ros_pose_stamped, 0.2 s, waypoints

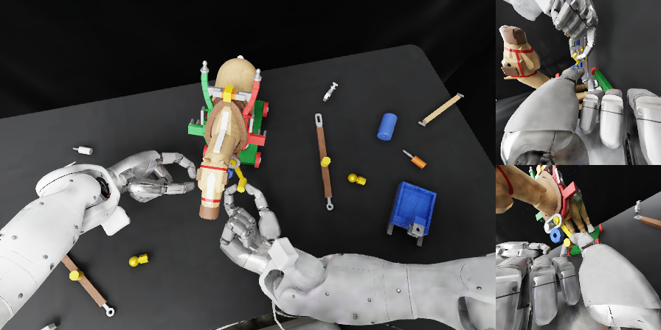R 442 12 97, 92 -6 40, -20 -93 32, 16, tips -38 -88 191, -35 -110 192, -18 -80 94, 2 -81 88, 23 -81 82. L 476 108 98, -38 -84 -38, 83 -13 -55, 20, tips -39 85 193, -38 112 193, -17 77 97, 3 78 91, 24 78 85. Camera 265 36 727, 33 -7 -94, -21 -98 0
right_pose: {position: {x: 0.4415, y: 0.0116, z: 0.0970}, orientation: {x: 0.543, y: 0.079, z: 0.818, w: 0.174}}
right_gripper: {position: 0.0157}
right_thumb: {thumb_x: -0.0375, thumb_y: -0.0882, thumb_z: 0.1914}
right_index: {index_x: -0.0353, index_y: -0.1095, index_z: 0.1918}
right_middle: {middle_x: -0.0183, middle_y: -0.0797, middle_z: 0.0939}
right_ring: {ring_x: 0.0018, ring_y: -0.0806, ring_z: 0.0878}
right_little: {little_x: 0.0230, little_y: -0.0812, little_z: 0.0818}
left_pose: {position: {x: 0.4759, y: 0.1078, z: 0.0975}, orientation: {x: 0.523, y: 0.644, z: -0.539, w: 0.141}}
left_gripper: {position: 0.0204}
left_thumb: {thumb_x: -0.0387, thumb_y: 0.0846, thumb_z: 0.1928}
left_index: {index_x: -0.0376, index_y: 0.1122, index_z: 0.1931}
left_middle: {middle_x: -0.0172, middle_y: 0.0773, middle_z: 0.0974}
left_ring: {ring_x: 0.0026, ring_y: 0.0776, ring_z: 0.0914}
left_little: {little_x: 0.0241, little_y: 0.0783, little_z: 0.0851}

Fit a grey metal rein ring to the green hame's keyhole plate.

right_pose: {position: {x: 0.4411, y: 0.0164, z: 0.0940}, orientation: {x: 0.560, y: 0.064, z: 0.808, w: 0.171}}
right_gripper: {position: 0.0144}
right_thumb: {thumb_x: -0.0376, thumb_y: -0.0881, thumb_z: 0.1914}
right_index: {index_x: -0.0353, index_y: -0.1096, index_z: 0.1918}
right_little: {little_x: 0.0230, little_y: -0.0811, little_z: 0.0819}
left_pose: {position: {x: 0.4758, y: 0.1080, z: 0.0973}, orientation: {x: 0.523, y: 0.645, z: -0.539, w: 0.140}}
left_gripper: {position: 0.0226}
left_thumb: {thumb_x: -0.0384, thumb_y: 0.0851, thumb_z: 0.1926}
left_index: {index_x: -0.0375, index_y: 0.1118, index_z: 0.1929}
left_little: {little_x: 0.0240, little_y: 0.0784, little_z: 0.0850}
